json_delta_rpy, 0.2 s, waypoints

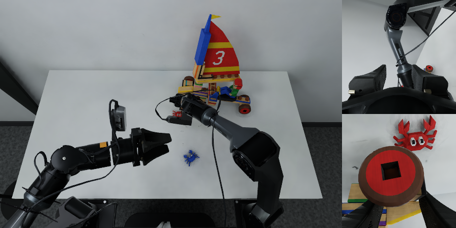R 438 -58 75, 53 0 -85, 11 99 7, 47. L 156 26 371, 24 -95 -18, -25 12 -96, 44. Camera -4 14 884, 42 -1 -91, 1 -100 1

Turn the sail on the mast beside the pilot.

{"right": {"position": {"x": 5.0, "y": 25.7, "z": -3.9}, "rotation": {"roll": -0.3, "pitch": 0.6, "yaw": -0.6}, "grip": 0.33}, "left": {"position": {"x": 0.1, "y": 0.0, "z": -0.1}, "rotation": {"roll": 0.1, "pitch": 0.0, "yaw": 0.0}}}
